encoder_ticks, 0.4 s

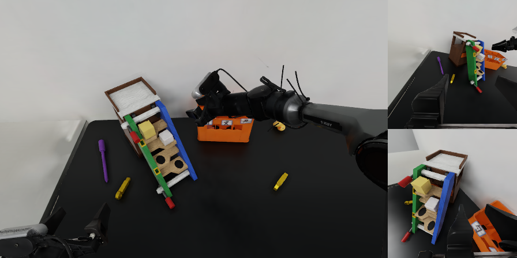R joints 29 121 -89 79 23 -97, 477 51 204, 48 71 -51, 84 -53 5, 45. L joints 0 0 2 -5 21 -9, 175 288 201, 94 -6 -33, 0 -99 17, 100. Camera 27 36 628, 65 3 -76, -1 -100 -4
2377,3425,1033,2946,2307,940,45,2046,2053,2067,1994,2281,1946,100

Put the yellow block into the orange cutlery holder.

2541,3368,1110,3078,2066,953,46,2046,2053,2067,1994,2281,1946,100
